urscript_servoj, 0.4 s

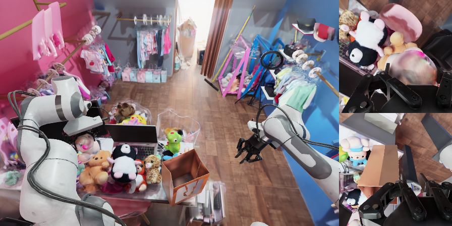R joints 58 -36 -59 -123 -4 91 -113, 392 -265 376, -23 41 -88, -88 -48 0, 32. L joints -17 -19 41 -107 15 83 -20, 361 507 454, -18 -1 -98, -64 76 11, 81. Camera -89 80 1163, 70 4 -71, 8 -100 2
servoj([1.0048, -0.6289, -1.0365, -2.1471, -0.0679, 1.5965, -1.9649]) # right
rq_move(161) # right
servoj([-0.3000, -0.3240, 0.7211, -1.8649, 0.2619, 1.4566, -0.3465]) # left
rq_move(20) # left

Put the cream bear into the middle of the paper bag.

rq_move(162) # right
servoj([-0.3258, -0.4242, 0.5889, -1.9411, 0.2508, 1.3872, -0.4331]) # left
rq_move(134) # left
